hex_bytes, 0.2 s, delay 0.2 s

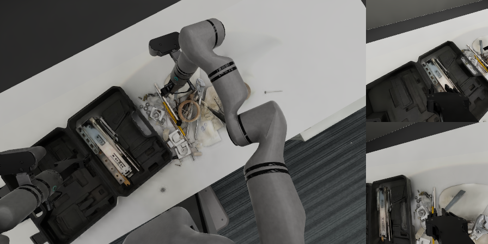R -44 637 159, -29 95 -13, 80 31 51, 23. L -329 570 -73, -3 96 28, 99 -1 12, 44. Camera 706, 1 100 8, 100 -1 0

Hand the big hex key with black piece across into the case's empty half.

8127F9844800800800A8B80080080080080080053E
